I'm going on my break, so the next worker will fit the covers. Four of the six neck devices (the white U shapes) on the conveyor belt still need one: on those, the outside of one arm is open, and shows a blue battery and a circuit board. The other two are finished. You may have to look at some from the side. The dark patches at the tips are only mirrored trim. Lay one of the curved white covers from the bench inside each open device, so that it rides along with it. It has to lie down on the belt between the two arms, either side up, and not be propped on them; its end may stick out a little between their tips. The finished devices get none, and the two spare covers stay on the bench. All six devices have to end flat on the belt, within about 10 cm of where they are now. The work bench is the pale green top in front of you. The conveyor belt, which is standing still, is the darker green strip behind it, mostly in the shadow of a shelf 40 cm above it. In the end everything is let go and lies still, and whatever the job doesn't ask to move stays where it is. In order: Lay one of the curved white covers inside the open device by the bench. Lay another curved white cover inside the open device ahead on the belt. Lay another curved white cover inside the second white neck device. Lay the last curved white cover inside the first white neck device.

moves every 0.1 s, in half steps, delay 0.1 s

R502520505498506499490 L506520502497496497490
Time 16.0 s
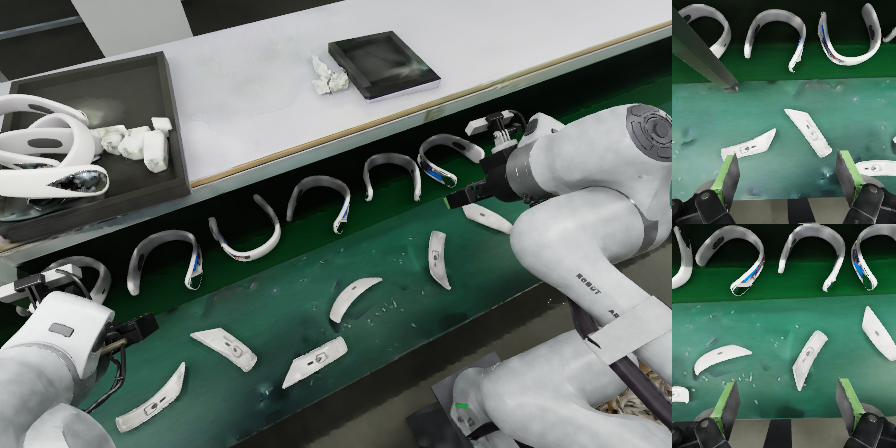C558 R561641353479588543590500544087e614598213 L410637281478586546589499545087e494598154

R506540511496512500490 L514542504494494493490
R509564521492522499490 L521568507490488487490
R514582528492530499500 L528584512487484484500
R515586532491532496500 L528588516488482482500
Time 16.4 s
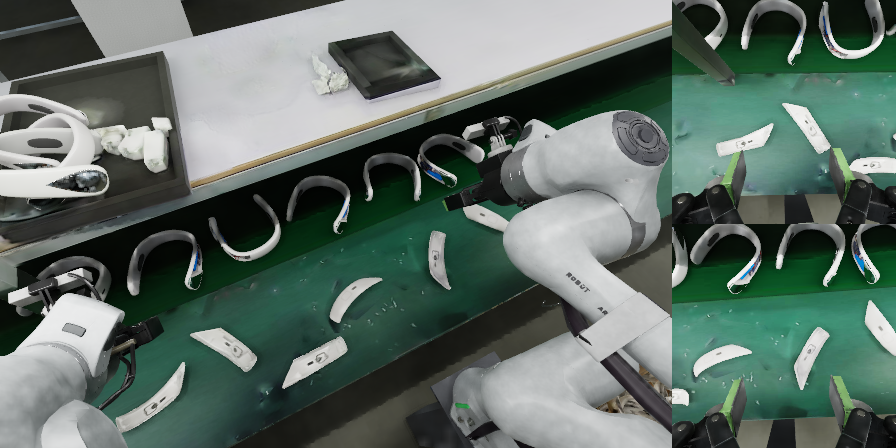C558 R561646354480589541591502540077e612596214 L412643281479588543588498547077e494597155

R516590533491532496500 L529590519488482482500
R518590534491532496500 L528592521488482482500
R518590536491532496500 L528592521489482480500
R514566528493526497500 L521570517491486485500
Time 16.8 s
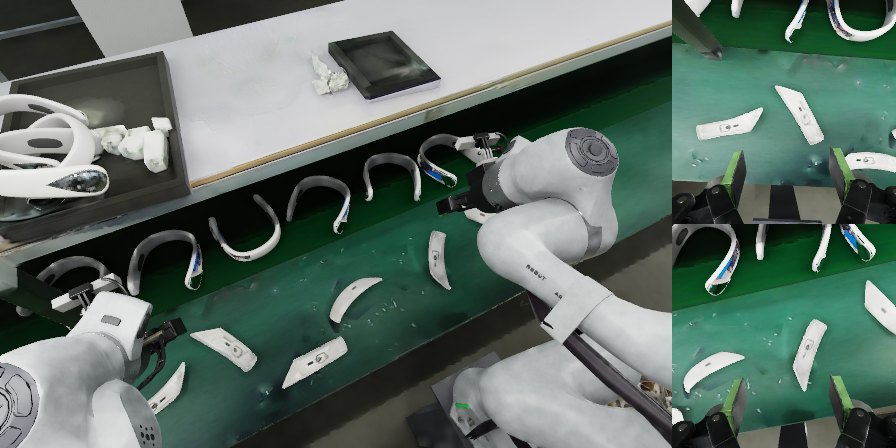C558 R563660358486591539596503527077e606589219 L417657282484592535584494554077e493593159

R514566528494522498500 L523570518491484485500
R515570530494520498500 L525572519492484484500
R516580533494522498500 L530584521490482483500
R513566525497518497500 L525568519493486486500
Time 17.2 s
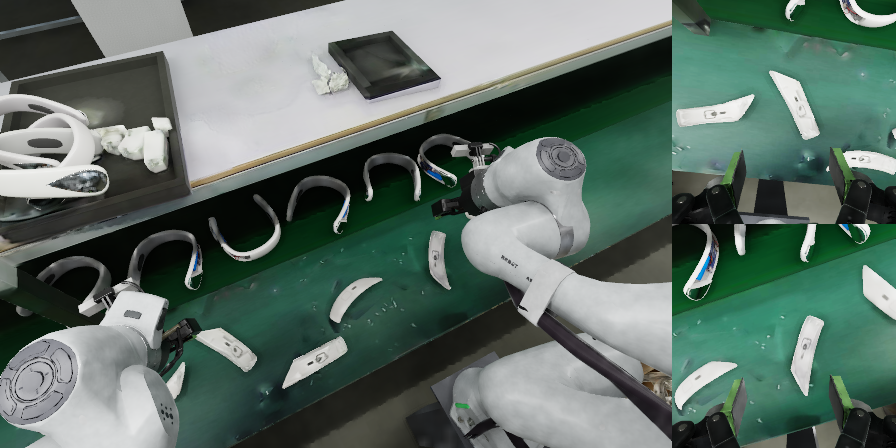C558 R565671362491593537598503517077e601582227 L420668282488595528580492560077e490588164

R514570528497516497500 L528572521491484485500
R515572530497514497500 L532576522490482483500
R518580534496514498500 L537584524488482482500
R516566529497512497500 L532570522491486485500
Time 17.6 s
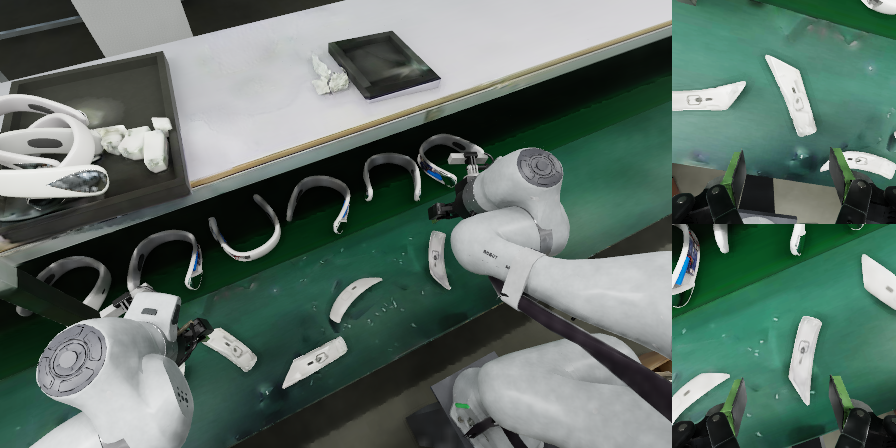C558 R566681365493593535599504511077e596577237 L423679283493597522575490566077e487582171

R515570530497510497500 L534574523491484485500
R515574532497510497500 L536578522489482485500
R517580537498508499500 L541586522487480484500
R515564530499506497500 L535570519491484485500
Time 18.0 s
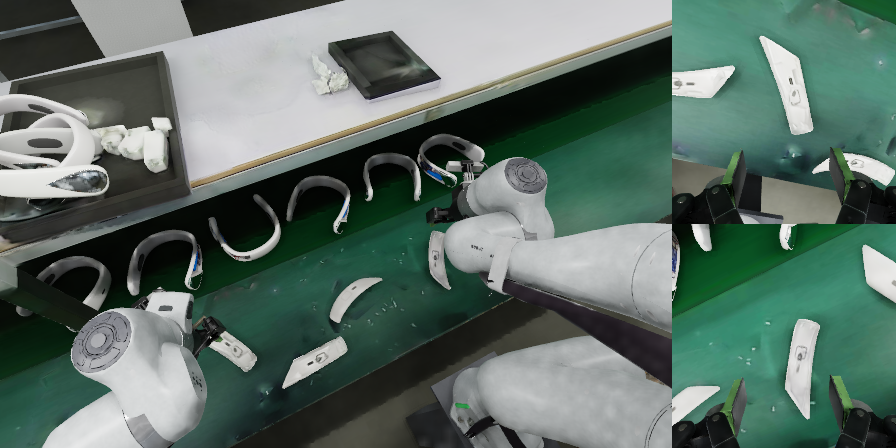C558 R568692369494594534600504507077e592572250 L427690285498599516569490572077e482577180

R515568532498506499500 L535574521488484486500
R516572535498506499500 L537578520488482486500
R518578540498508499500 L542584524487478486500
R516564535498506499500 L536568524490482487500
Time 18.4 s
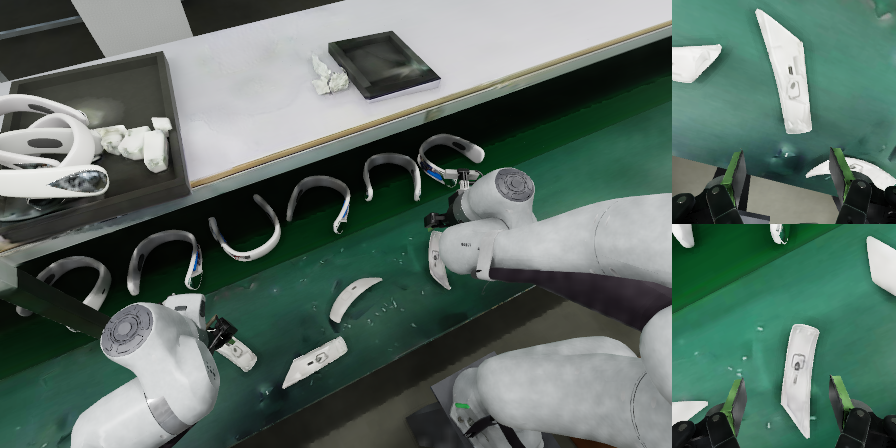C558 R570703372495594533600504504077e589570265 L431701285502599510563491577077e476572191

R515568537496506498500 L533572525488484486500
R513564536 L530568526490484487500
R512558533 L528564527489484489500
R512554529500504500500 L528562527491486490500
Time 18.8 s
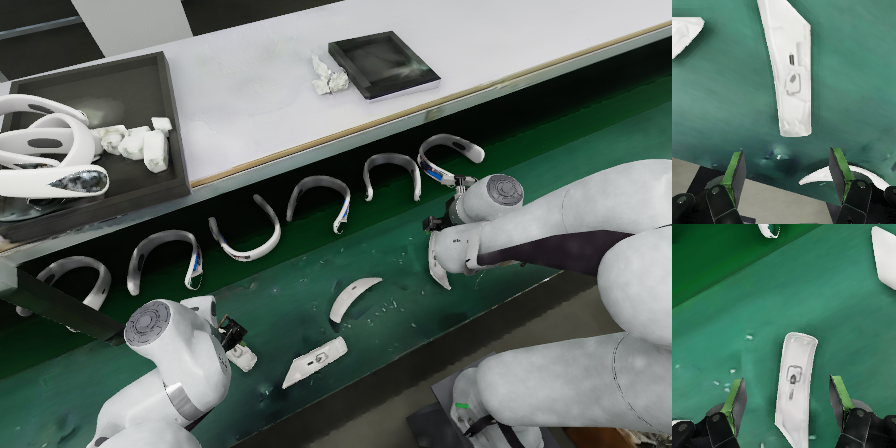C558 R572713375496595531600504503077e586571280 L435712285507600504557493582077e469570203

R509548525 L523554527493488491500
R508540523 L520546526497490492500
R507524518 L516530524498492495500
R506518516500504500500 L515524521497492497500
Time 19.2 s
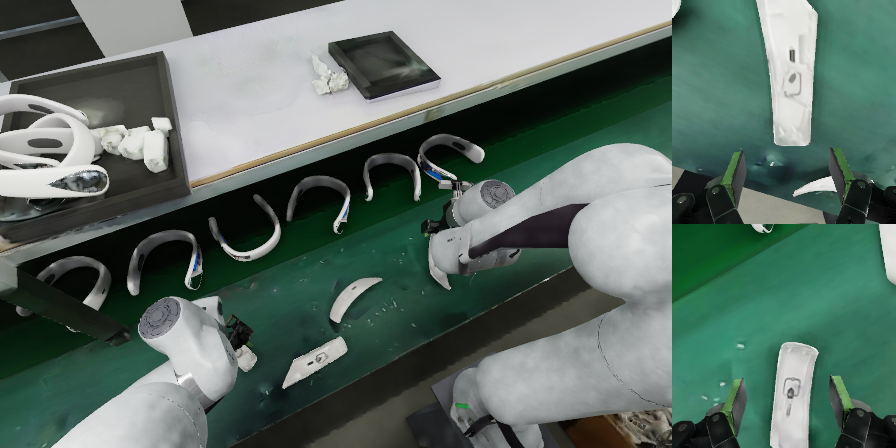C558 R572720377496595531600504502077e585573290 L437720286510599500553494585077e464570213

R506514516 L514518519499494497500
R505512515 L514518519499494497500
R503510512 L512516518501494498500
R502512512 L514516519500494496500
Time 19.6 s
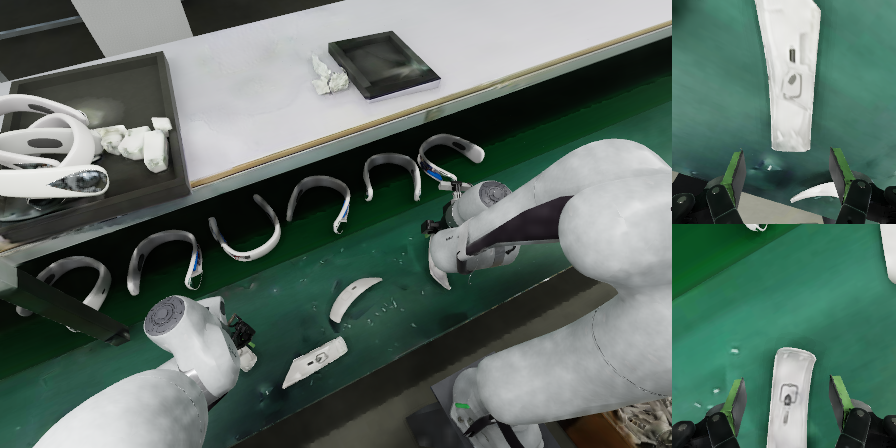C558 R573723378497595530600503501077e584574294 L438722286511599499552495585077e462570217

R500512511 L514518519500494496500
R500512511 L514518519500494496500
R502512512 L511516520499494497500
R502508512 L510512517
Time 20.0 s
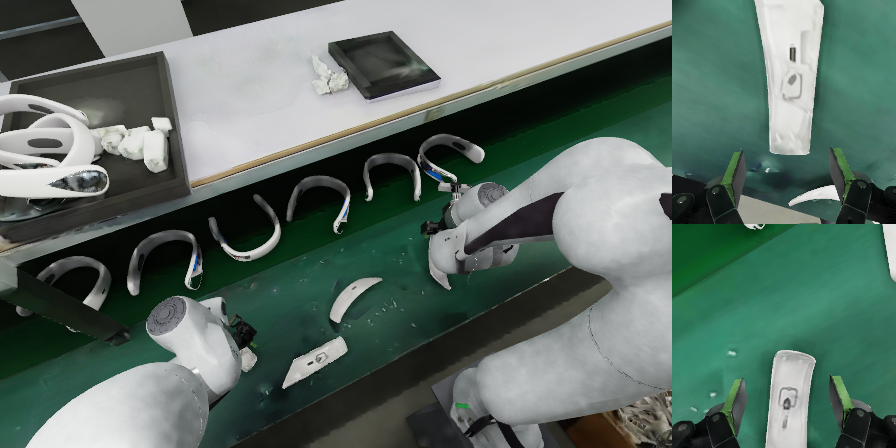C558 R574725378497595530600503501077e584575297 L439724287512599498551495586077e461571220

R500504511 L509508519
R501500509 L510506517
R501498509 L508504516
R501496507 L508502516
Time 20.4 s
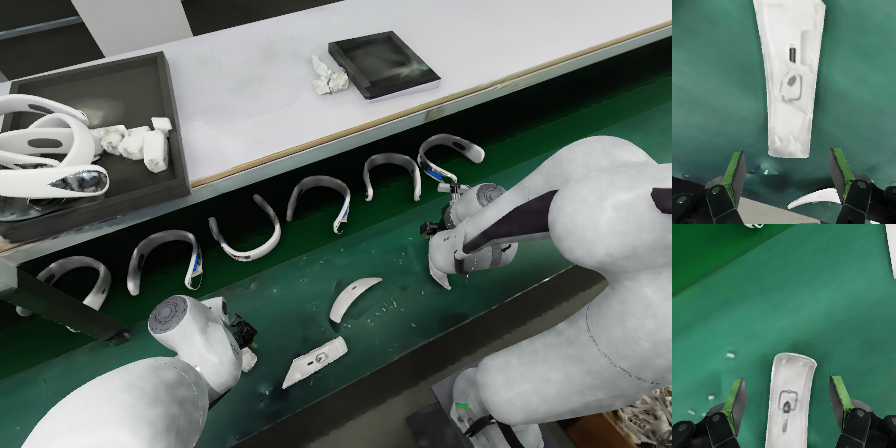C558 R573726379497595530600503501077e583575298 L439725287513599498550495586077e460571221

R501496507 L509502515
R501498507 L507502509
R500498504 L502502505
hold
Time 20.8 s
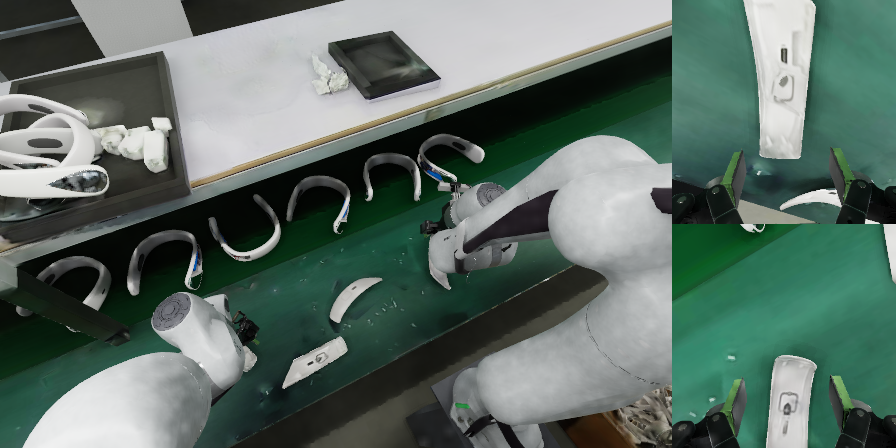C558 R573725380497595531600503500077e584575298 L440726289513599498549495587077e460571222

hold
hold
hold
hold
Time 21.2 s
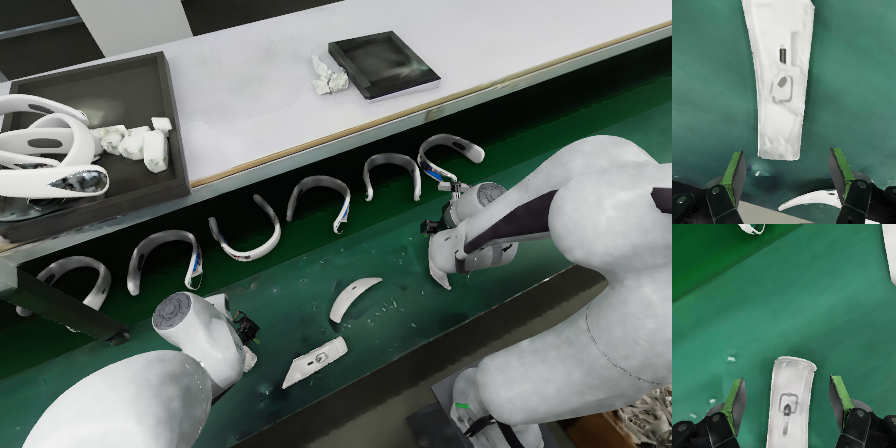C558 R574725380497595531600504500077e584576299 L440726289513599498549495587077e460571223

R502516501 L499512497
R502530501 L501528498
R502540501 L502538496
R502544501 L504544495
R501540503 L504540495
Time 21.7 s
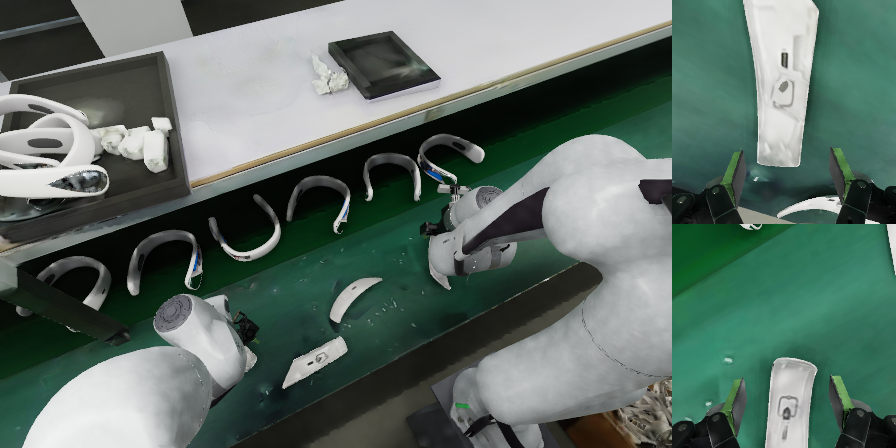C558 R574728380496595531600504500077e583577302 L440729289513599499547495588077e459572226

R500534504 L505534498501506498500
R500524504 L502526501501506498500
R501518503 L501520503503506499500
R501512503 L501516503502506501500
